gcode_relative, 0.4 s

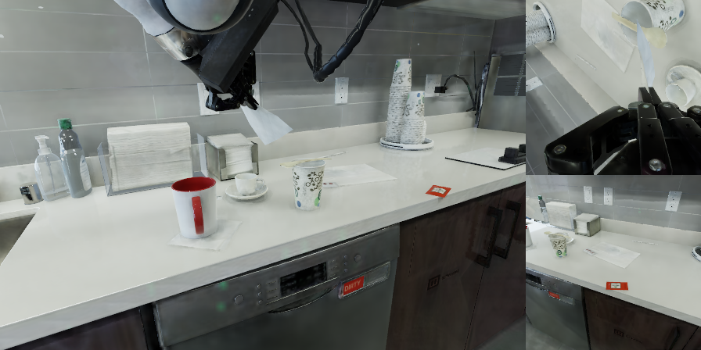R 567 196 268, 44 -67 -60, -8 64 -76, 2. Camera 37 400 302, 88 -37 -31, -40 -92 -4

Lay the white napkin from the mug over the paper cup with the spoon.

G91 G1 X-6.7 Y-51.3 Z-11.3 A-14.4 B1.6 C13.4 S0.4
